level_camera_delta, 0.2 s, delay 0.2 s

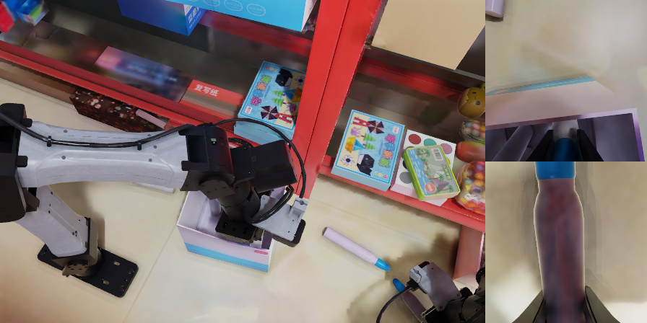R 345 788 96, -11 99 2, 86 8 50, 22. L 29 684 240, 30 95 -12, -38 1 -93, 16. Camera 811, 0 87 49, 100 0 0

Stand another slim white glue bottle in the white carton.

R477416527535490514478 L499503500499498501511
